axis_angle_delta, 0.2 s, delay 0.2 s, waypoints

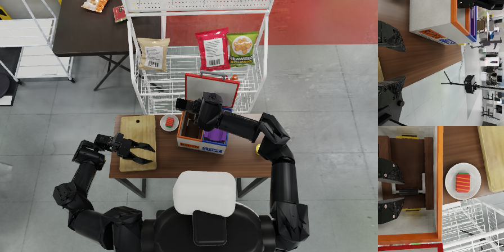R 544 2 121, 20 15 -97, 96 -22 16, 27. L 362 222 109, -20 -89 -41, -98 22 0, 47. Camera 9 43 1347, 38 0 -93, -3 -100 -1

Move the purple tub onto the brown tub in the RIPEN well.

right position: 0.0 0.0 8.0; rotation: 0.49 -0.81 0.32 1.5; gripper: 2.8
left position: 0.0 0.0 0.0; rotation: -0.99 -0.08 0.14 0.4; gripper: 4.8
